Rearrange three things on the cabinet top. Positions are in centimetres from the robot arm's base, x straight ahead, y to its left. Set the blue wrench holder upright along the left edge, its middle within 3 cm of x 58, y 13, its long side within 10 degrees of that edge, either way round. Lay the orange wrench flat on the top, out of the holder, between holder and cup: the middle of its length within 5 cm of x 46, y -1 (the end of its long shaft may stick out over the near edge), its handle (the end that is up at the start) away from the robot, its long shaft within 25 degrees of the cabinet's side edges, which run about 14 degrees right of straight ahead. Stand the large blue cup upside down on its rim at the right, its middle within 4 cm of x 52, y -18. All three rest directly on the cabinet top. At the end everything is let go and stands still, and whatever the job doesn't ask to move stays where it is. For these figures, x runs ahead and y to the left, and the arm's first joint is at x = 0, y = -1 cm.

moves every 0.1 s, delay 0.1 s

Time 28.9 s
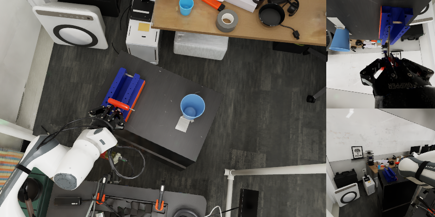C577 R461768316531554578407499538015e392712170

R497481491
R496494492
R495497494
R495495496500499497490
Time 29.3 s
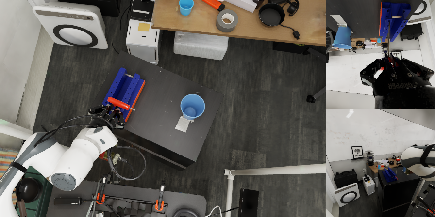C577 R461763314530557577408498538015e394701170

R496495497
R497496498
R499497499
R501498501
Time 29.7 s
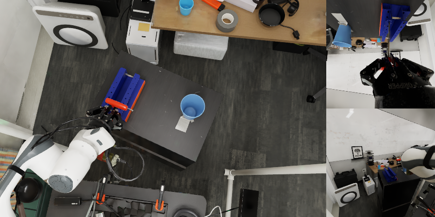C577 R460762313531556577407501536015e394701168

R502499502
R502499502
R501499502
R501499502
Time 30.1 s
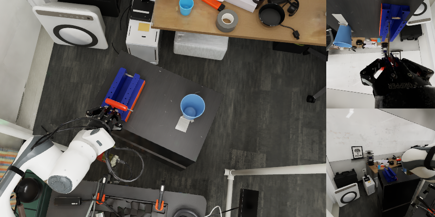C577 R460762313531556577407500537015e395700168

R501499502
R501499502
R501499502
R501499502
R507500503496500501490
R512502503492500503490
R522505503485501507490
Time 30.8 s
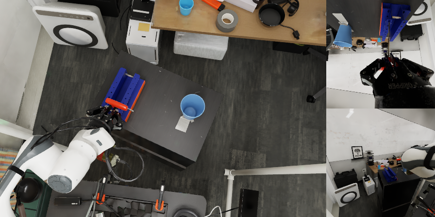C577 R461761313531556576407501537015e395700169

R529509501480501510490
R530515499476501513490
R528520498474501516490
R521526497474500517490
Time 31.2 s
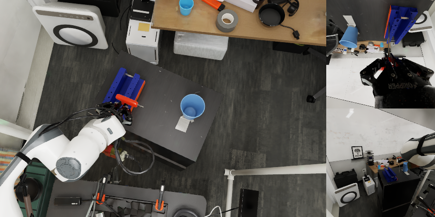C577 R470761315531569565408505539015e395691178

R514529498474500518490
R506532501475499517490
R501533504476499517490
R498533506476499516490
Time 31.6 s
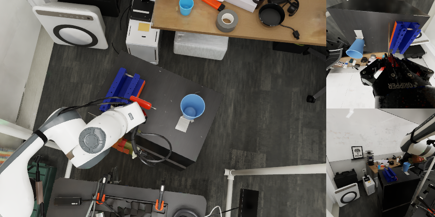C577 R479768312523587543408504540015e401677194

R498533507476499516490
R498533507476499515490
R497534508476500515490
R497534508476500515490
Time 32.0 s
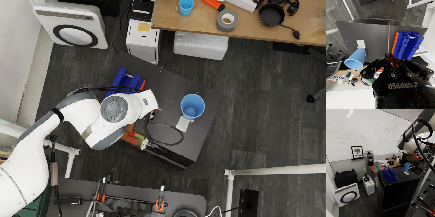C577 R483777311512597519408504539015e407673211

R496533508477500515490
R496532509477500515490
R495531508476500516490
R495530509476500516490
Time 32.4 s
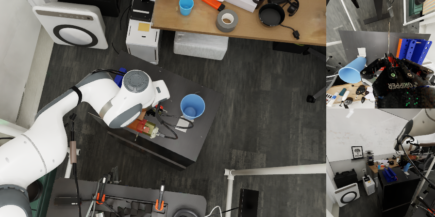C577 R487787311502600495408504540015e415675230

R496530509476500515490
R498530509476500514490
R499531507475500513490
R498535507477499511490
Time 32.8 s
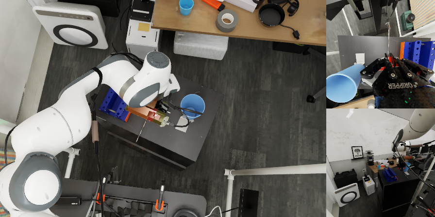C577 R489795311488595472409500541015e427680247

R497536507480499509490
R495535506484498507490
R491525505488498505490
R488520505492498503490
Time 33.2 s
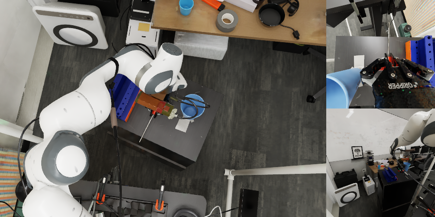C577 R493804312481588456409500541015e437690259

R485516505495499503490
R484513504497499503490
R484512503497499504490
R485512503498500504490
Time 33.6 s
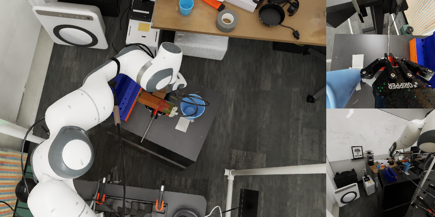C577 R493809312482586452408503540015e438695261

R485511504498500504490
R485511504499501504490
R485512505499501505490
R484511505499501505490
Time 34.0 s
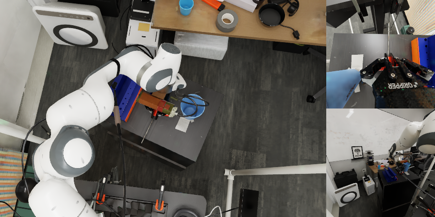C577 R493811311483586451408504539015e438697262

R484510506500501505527
R484508506500501505527
R483506507500501505526
R483506507500501505517
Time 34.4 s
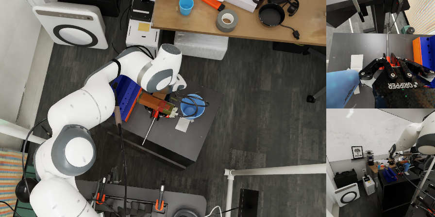C577 R494812311483585451408504539030e439698262

R483506506500501505508
R483506506500501505500
R485505505500501504500
R490503503500501503500
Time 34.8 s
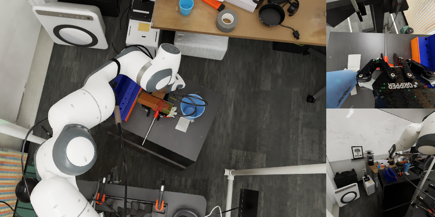C577 R491813312481585451408502539042e439698263

R495501502
R498500501
hold
hold
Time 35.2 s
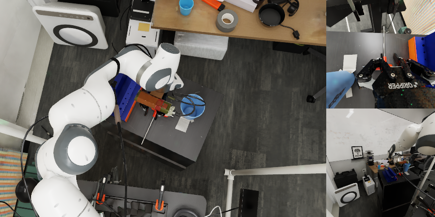C577 R489814313479584451408500540042e440699263

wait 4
R500488499500503501500
R499476499499505503500
R499454500498510507500
R499436501498514510500
R498423503499517512500
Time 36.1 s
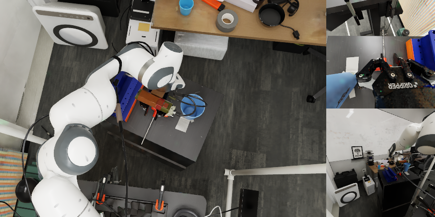C577 R489808312474582449410499544042e441697263

R498416504500519514500
R501417502499521515500
R505422500498522516500
R515436497498522516506
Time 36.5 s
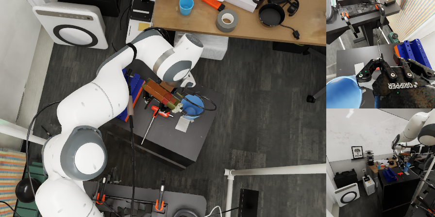C577 R490786313456577454420491560042e449688262

R523449496498522516506
R532465494498522515510
R537477494497521515506
R528487496498516511500
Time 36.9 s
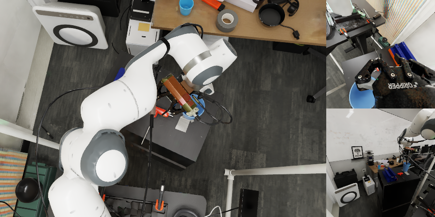C577 R499772311436568464438482576052e462682263

R529494497497514511506e545503502
R530497497497514511506
R525498499497512510500
R532497497497514510506
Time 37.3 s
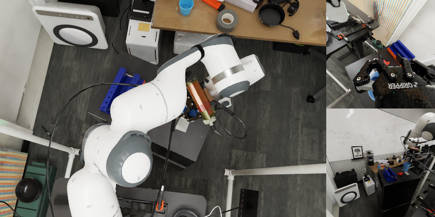C577 R509770308423559474453477586061e476683263

R537498496496515511506
R533499497497513509505
R536501497497513510506
R538501496496514511506
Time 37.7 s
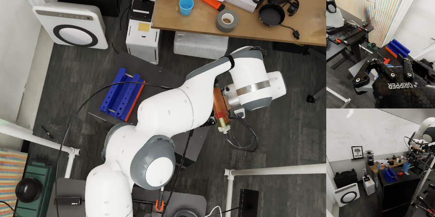C577 R520768306415550485470475592067e489686263

R532501498496512510506
R536502497496513510506
R539502496496514511506
R534501498496511509505
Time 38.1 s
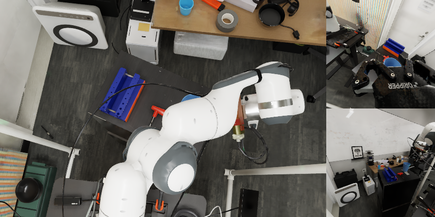C577 R531768304409541497486476596077e501691261

R536504497496513511505
R537507497496515512505
R533515499495518514508
R530522499495519515500
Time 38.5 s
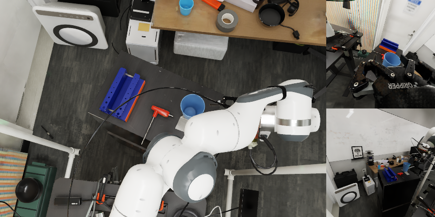C577 R542769303405531511504478597085e513697256

R519532501495519516500
R510539503495519516500
R500545506495519515500
R494546508495518514500
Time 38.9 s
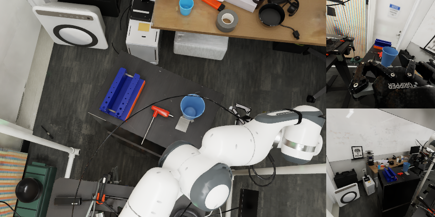C577 R549777302406516530527484595087e522705252

R493538508495515510500
R494533508495514508500
R496528508495513507500
R498524508496513506500
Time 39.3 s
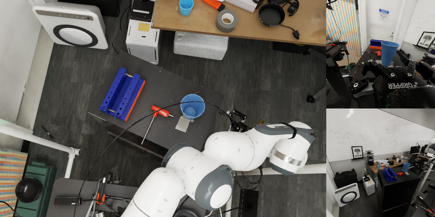C577 R548789303409506542541491591087e524712252

R498522507496512505500
R499519505497510504500
R499516504497508504500
R499515504497507503500
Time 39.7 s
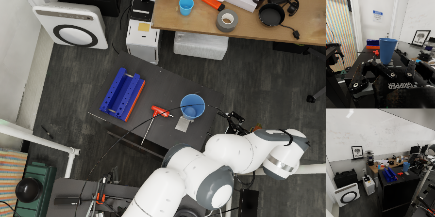C577 R547794304413502549549495587087e525714251

R499515504496507503500
R499515504496507502500
R498516504496507502500
R498514503497507502500
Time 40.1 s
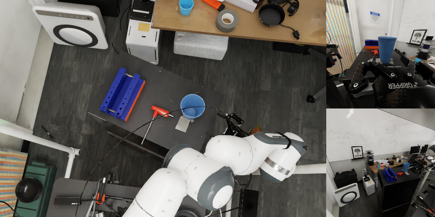C577 R547797305415500553553497585087e525715251

R499511502497505502500
R499509502497504501500
R500507502497504500500
R500506502498503500500
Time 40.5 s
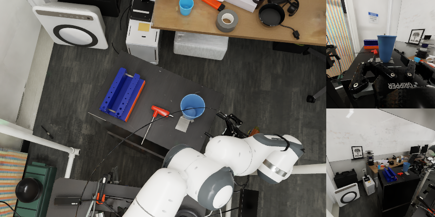C577 R546798305416498555555499584087e525716251

R500506502498503500500
R499505502498503500500
R499503502
hold
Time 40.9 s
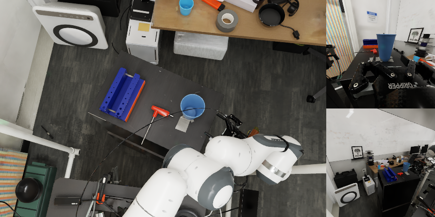C577 R547800305418499557557500582087e525716251

R499498501
R499497501
R499497501
R499497501
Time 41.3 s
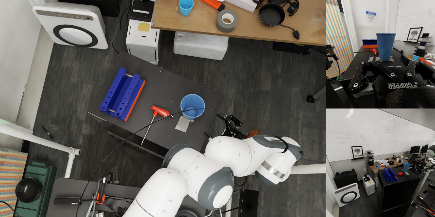C577 R547800305418499558558501582087e525716251

R499499501
hold
hold
hold
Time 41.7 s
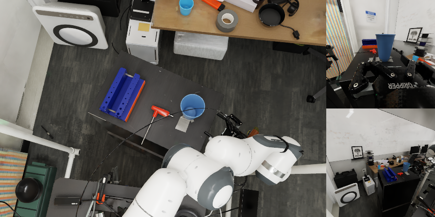C577 R547800306418499558558500582087e525715251

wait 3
R491500505
R481500512
R470500520
R462499526
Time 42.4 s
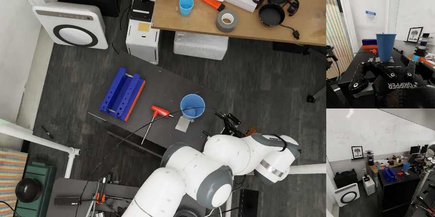C577 R544800307418499557557501582087e523715253

R466499524
R467498524
R468497523
R473497520502502499500
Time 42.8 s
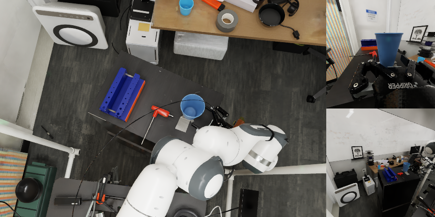C577 R533801315417500556556502583087e517712257

R477497517502502499500
R487497510502502499460
R495497505502502499460
R501497501502503499460
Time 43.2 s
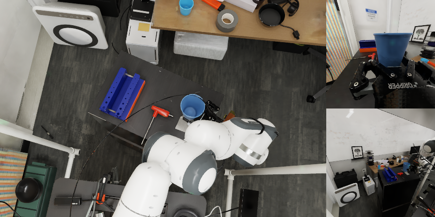C577 R525800320417500555555503583079e512709260

R503498500502503499460
R503498500503502499460
R503498500503502499460
R503498500503501499490
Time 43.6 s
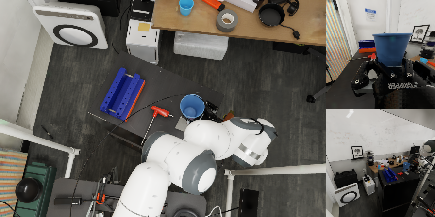C577 R525800320417500556556503583074e512708260

R503498500
R503498500
R503498500
R503491500
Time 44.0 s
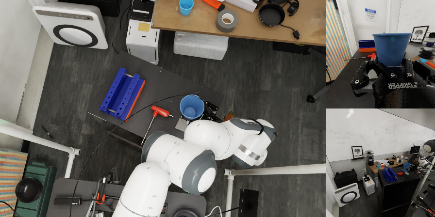C577 R525800320418500557557501582074e512708260

R503485500
R505477499
R506469499
R512460494
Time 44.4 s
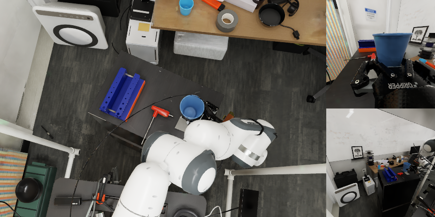C577 R525800320418500557557501582074e512708260

R518451488
R522444485
R524439483502500502490
R518456485
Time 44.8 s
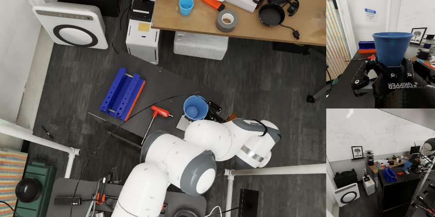C577 R529793319419501558558498581074e512704259

R504477487497498503490
R493493491496496504490
R488502493496495504490
R488503494496494503490
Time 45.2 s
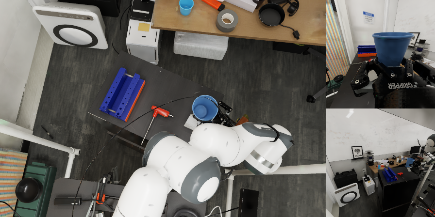C577 R535784317421500561561496579074e513697257

R489503495496494503490
R492502496496495502490
R495502498497496501490
R498502499499497501490
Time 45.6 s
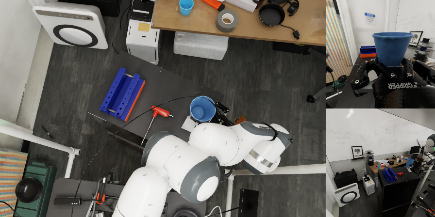C577 R532784315419500559559500581074e512697257

hold
R503502500
R503503500
R503502499
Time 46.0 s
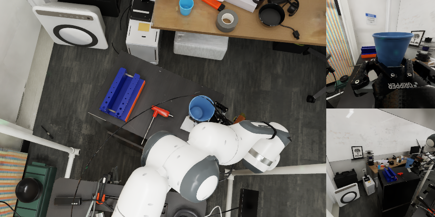C577 R531784315418499557557501582074e512697257

R503502499
R503501499
R503500499
R502499500
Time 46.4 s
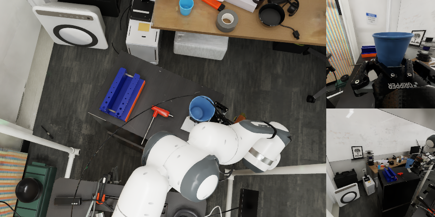C577 R531785315418500557557501582074e513699257

hold
hold
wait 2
R499499501509501493490
R499499501519501487490
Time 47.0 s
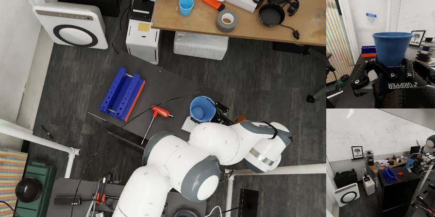C577 R532785315418499557557500582074e513699257

R499499500535501475490
R499499500546501467490
R499500501556501461490
R499500501561501457490
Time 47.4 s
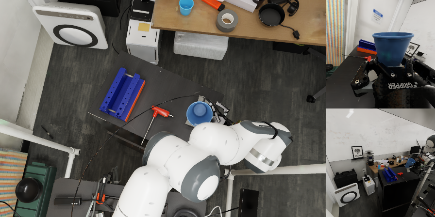C577 R532785315418499557552460575074e513699257

R498501502562501457490
R498502502547501467490
R498503503548501466490
R498503504553501462490
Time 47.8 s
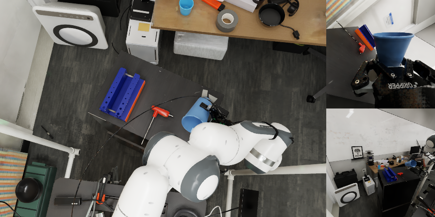C577 R532784314417499556527412538074e513699257

R498503504559502459490
R499503504546502468490
R499503504548502466490
R499503504553502462490
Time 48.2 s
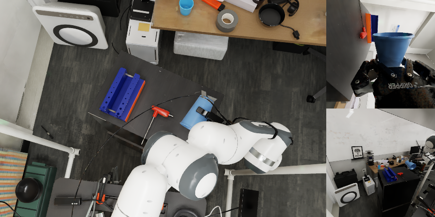C577 R532784314417499556494401489074e512700258

R499503504559502459490
R499502504546501468490
R499503504548501466490
R499503505551502464490
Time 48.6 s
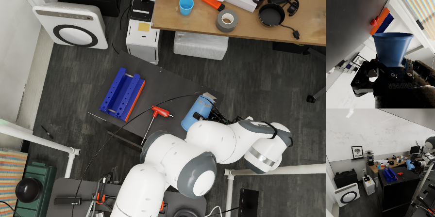C577 R532784314417499556463426444074e511701259

R499503505556502461490
R499512505546502471490
R498519505534503482490
R499525505524503490490
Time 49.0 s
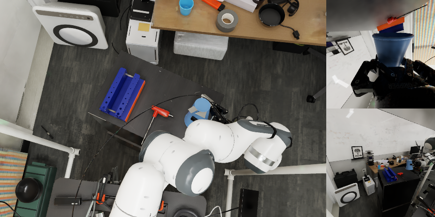C577 R532784314417499556446473420074e510703260

R499522505516502495490e501530505
R501519505513502497490e502528503
R502515505511502498490
R503513505509502497490
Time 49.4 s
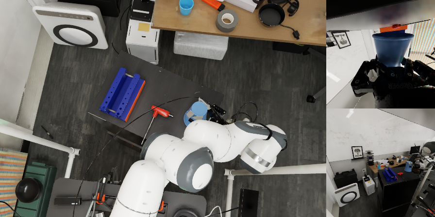C577 R531791314417495556445487418074e511710261

R504510505508502498490
R505509505507502498490
R505509505506502498490
R504509505506503498490e499516501
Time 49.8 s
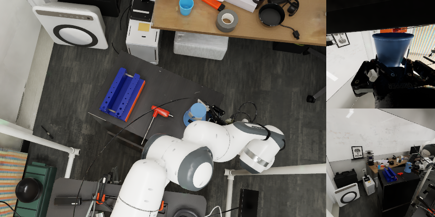C577 R530794314417494555445490417074e511714261

R504507505506503499490e497515502
R503505504505503499514
R502505503504502498514
R502503504503501497514
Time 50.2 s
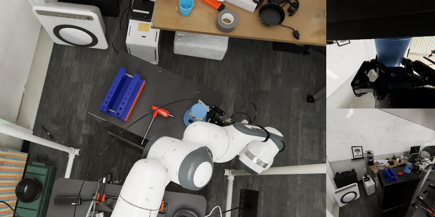C577 R531796315418491556444491417078e512717261

R502501505503501497508
R502501505503502497500
R501502503502501497500
R499503501
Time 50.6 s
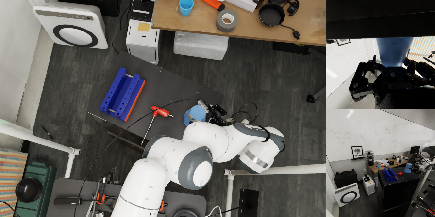C577 R532795315418491557444493418088e512717261

R498503500
R499502500
hold
hold
